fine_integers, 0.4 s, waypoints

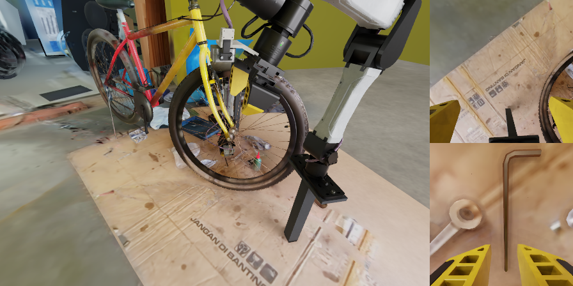R 155 -120 36, 0 -1 -100, 100 -1 0, 27. L 281 498 652, 45 -4 -89, -1 -100 3, 94. Camera 402 880 804, -14 -82 -55, -99 17 0
15469,-11990,3571,22308,22068,-158,2652,28078,49751,65160,30219,-100,7157,9440

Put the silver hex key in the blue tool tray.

15797,-11863,455,22348,22072,-32,2556,28078,49748,65167,30216,-101,7159,9440
